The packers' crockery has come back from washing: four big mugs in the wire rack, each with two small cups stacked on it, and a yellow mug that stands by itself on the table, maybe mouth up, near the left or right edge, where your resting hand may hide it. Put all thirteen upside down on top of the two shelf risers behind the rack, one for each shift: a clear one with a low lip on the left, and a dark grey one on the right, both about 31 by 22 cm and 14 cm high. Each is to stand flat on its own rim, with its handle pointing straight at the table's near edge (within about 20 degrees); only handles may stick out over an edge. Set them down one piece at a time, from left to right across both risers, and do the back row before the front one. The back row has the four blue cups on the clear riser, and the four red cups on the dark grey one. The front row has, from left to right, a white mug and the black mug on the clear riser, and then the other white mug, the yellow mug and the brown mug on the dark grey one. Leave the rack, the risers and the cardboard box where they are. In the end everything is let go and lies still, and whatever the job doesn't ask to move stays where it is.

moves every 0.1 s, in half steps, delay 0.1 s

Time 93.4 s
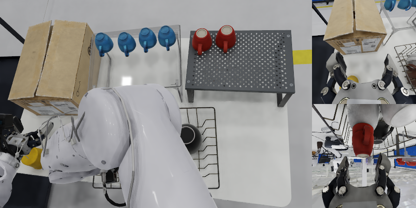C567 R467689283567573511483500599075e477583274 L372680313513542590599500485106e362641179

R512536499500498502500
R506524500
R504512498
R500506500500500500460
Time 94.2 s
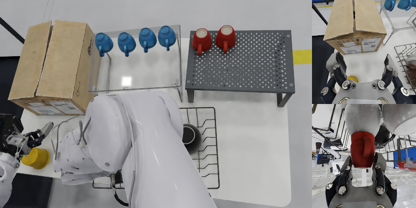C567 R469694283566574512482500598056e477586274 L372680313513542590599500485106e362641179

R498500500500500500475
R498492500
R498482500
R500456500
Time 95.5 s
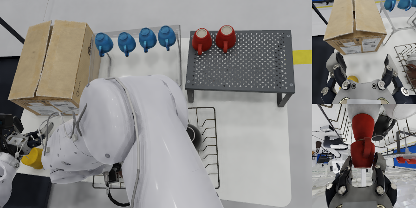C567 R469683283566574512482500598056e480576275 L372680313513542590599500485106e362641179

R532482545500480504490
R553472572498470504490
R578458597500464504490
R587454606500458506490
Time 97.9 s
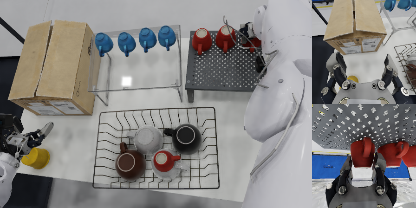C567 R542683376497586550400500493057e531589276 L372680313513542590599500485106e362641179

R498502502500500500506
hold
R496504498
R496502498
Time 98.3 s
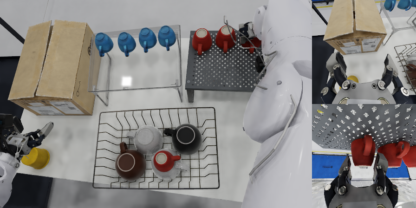C567 R542683376497586550400500493064e531590276 L372680313513542590599500485106e362641179

hold
hold
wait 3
R500488500
R500476500
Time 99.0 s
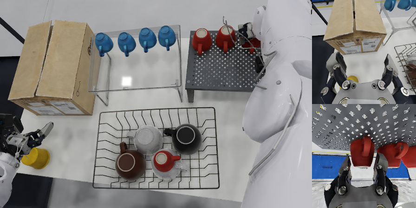C567 R541683376496587550400500493064e531588276 L372680313513542590599500485106e362641179

R502454498498502500500
R502440494
R483460471490514498500
R466488447482524499500
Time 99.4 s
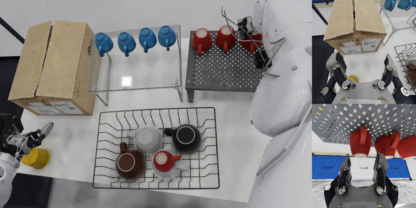C567 R540674373500588547400500499064e532578276 L372680313513542590599500485106e362641179

R434508417470532503500
R418510404464540506500
R407512396462542510513
R409512396464542512513e498482496
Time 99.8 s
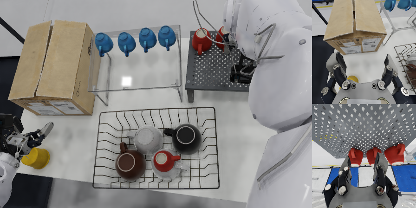C567 R526677354507597523404500529067e530569276 L372680313513542590599500485106e362641179

R413514394465542516509e510492496
R411516394467544522500
R415516396469546521500
R417516396469546523500
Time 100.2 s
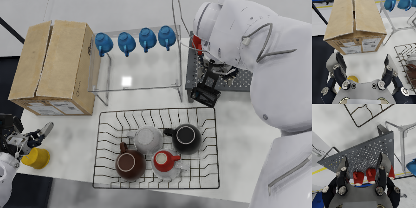C567 R508680332497600497420500560076e532568275 L372680313513542590599500485106e362641179

R417518392471544527500
R419520390473544529500
R421520389475546531500
R421520389477546533500e545512478
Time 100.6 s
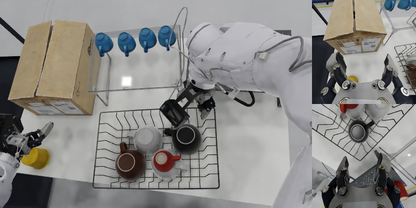C567 R490683310472595483445499583076e541571271 L372680313513542590599500485106e362641179

R421520387480544535500e549516474
R427520385481544533500
R435516399485540531500
R442514409489532529500
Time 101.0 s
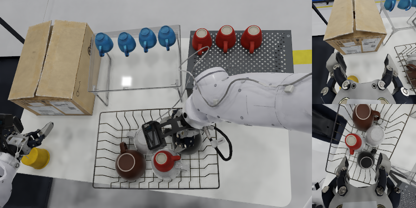C567 R473686290445582487475498597076e550575266 L372680313513542590599500485106e362641179

R463510442493520518500
R484508463494510508500e521524483
R495502488e514514489
R500502492
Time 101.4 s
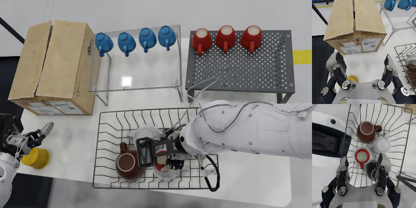C567 R467687282436577491485499599076e555580262 L372680313513542590599500485106e362641179

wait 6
R500502500
R500506500
R498518500
R494528500
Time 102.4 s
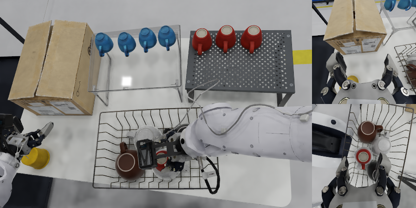C567 R468689282437577491485499599076e555582262 L372680313513542590599500485106e362641179

R490538498
R490544498
R492542496
R492536496
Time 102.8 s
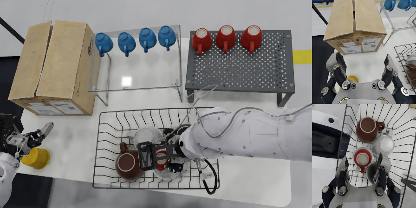C567 R466697282437577491485499599076e552586265 L372680313513542590599500485106e362641179

R492522498
R496512498
R496504500500500500460
R498500500500500500460
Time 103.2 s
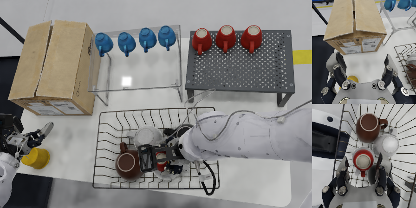C567 R466700282437577491485499599065e550589266 L372680313513542590599500485106e362641179

R498500500500500500467e504506496
R500500500500500500477
R500500500500502500477
R500500500500500500477
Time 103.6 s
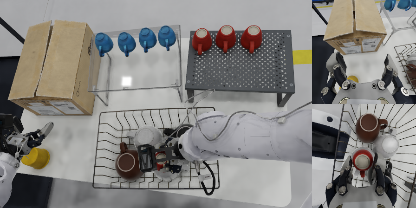C567 R465700282437577491485499599056e551589265 L372680313513542590599500485106e362641179

R500494500
R500488500
R500472502
R500458502
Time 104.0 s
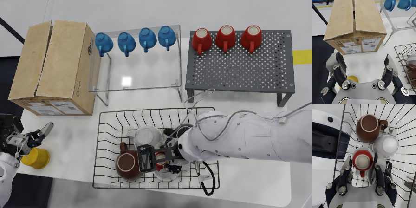C567 R465698281437577490485500599056e551588265 L372680313513542590599500485106e362641179

R500464504
R498476506
R500488504
R498494504
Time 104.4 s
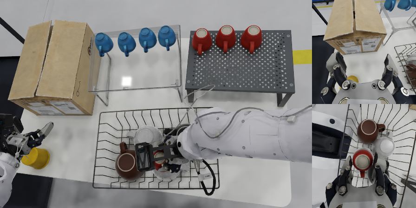C567 R465693281437577491485500599056e553585264 L372680313513542590599500485106e362641179

R500496504
R500496504
R498496504
R498498504
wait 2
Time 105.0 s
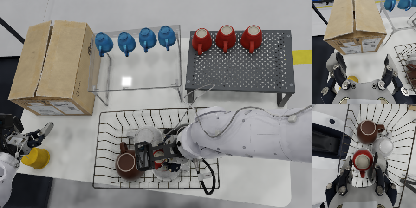C567 R465693282437577491485499599056e554585263 L372680313513542590599500485106e362641179

hold
R506498506500504500490
R513494511500508500490
R540484538500522500490
R563474561500534500490
R588468584502546498490
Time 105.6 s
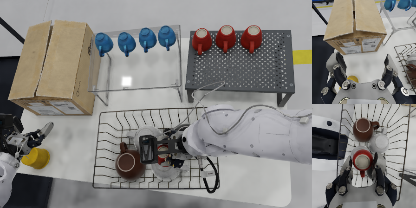C567 R472690289436577500499500600056e558583258 L372680313513542590599500485106e362641179

R596462596502554500490
R603460599502556500490e549494436
R605460599500554500490e541500440
R601458600502554500490
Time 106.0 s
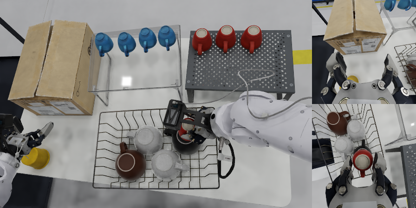C567 R492682308441577524538500593056e567580248 L372680313513542590599500485106e362641179

R603460599502554500490
R601456600502554500490
R603456601502554500490
R600456598502554500490
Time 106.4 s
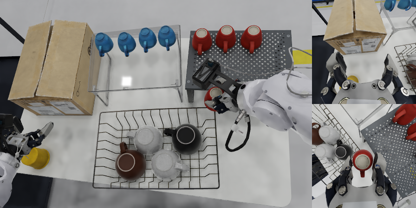C567 R513674328455577545571501571056e570580242 L372680313513542590599500485106e362641179

R603458599502554500490e502508498
R600458598502554500490e496510508
R600462596502554500490
R596472594500552500490
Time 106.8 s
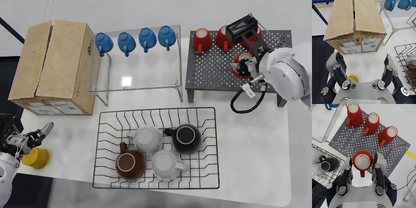C567 R535666349476577560593500537056e569580244 L372680313513542590599500485106e362641179

R594478596500552500490
R594508592500550498490
R590532590500548498490e447546568
R567562567500538498490e445562561
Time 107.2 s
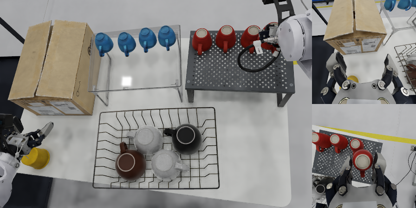C567 R555665368500576565600500500056e562584254 L372680313513542590599500485106e362641179

R544582544500528500490
R519586519498512500490
R504574506
R500548500
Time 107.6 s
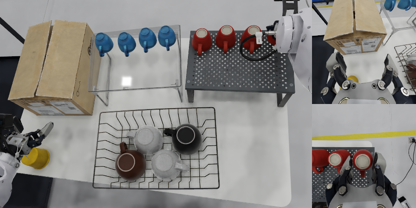C567 R561679374507576564599500488056e553594262 L372680313513542590599500485106e362641179

R500526498
R498508502500502500514
R498504502500502500508
R498504500500500500505
